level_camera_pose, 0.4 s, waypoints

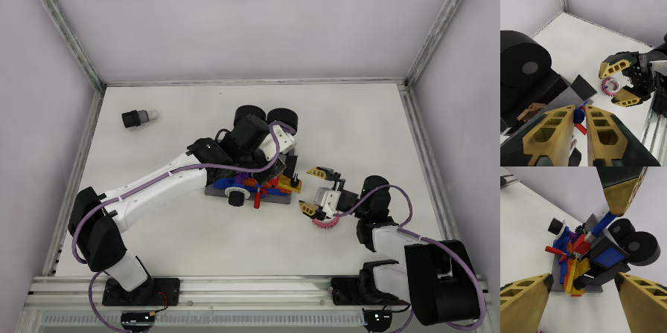R 137 828 404, -87 16 46, 27 -62 74, 79. L 54 744 437, 60 71 37, 52 1 -86, 15. Camera 966, -2 87 49, 100 2 0
R534707351413516546527438574079 L514686359560571537552501414015

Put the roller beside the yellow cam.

R534707351412516546527438574080 L514687360560570538552502414000
